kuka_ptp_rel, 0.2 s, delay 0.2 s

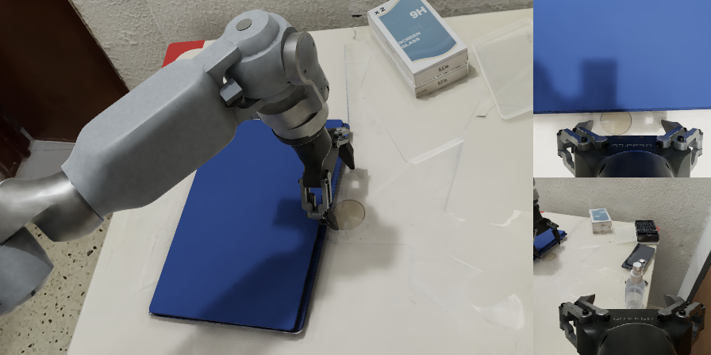R joints -120 72 70 136 20 -31 -37, 308 -331 163, 79 23 -56, 29 -96 2, 102. L joints 16 -70 30 -70 -151 -38 -84, 531 36 14, 0 -11 -99, 100 -9 1, 102. Camera 2 -204 862, 52 34 -78, 19 -94 -28

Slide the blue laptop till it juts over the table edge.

L: PTP_REL {A1 -0.75, A2 -1.00, A3 1.07, A4 1.83, A5 0.94, A6 -0.73, A7 -0.28}
